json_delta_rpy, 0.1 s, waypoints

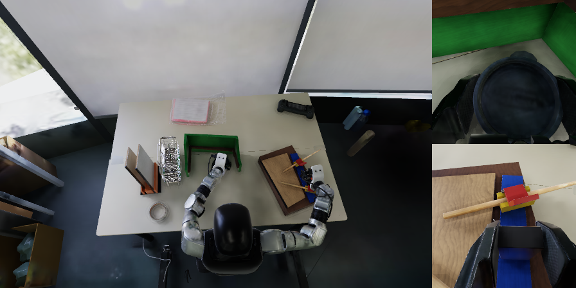R 325 -378 117, 85 16 -50, 18 -98 0, 32. L 442 4 16, 78 -30 -56, -34 -94 3, 64. Camera -99 42 1175, 49 0 -87, -3 -100 -2

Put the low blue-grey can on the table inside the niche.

{"right": {"position": {"x": 5.6, "y": 17.1, "z": -2.4}, "rotation": {"roll": -1.9, "pitch": -1.7, "yaw": 4.7}, "grip": 0.00}, "left": {"position": {"x": -3.1, "y": 7.5, "z": -15.6}, "rotation": {"roll": 1.8, "pitch": 1.5, "yaw": 0.7}, "grip": 0.97}}
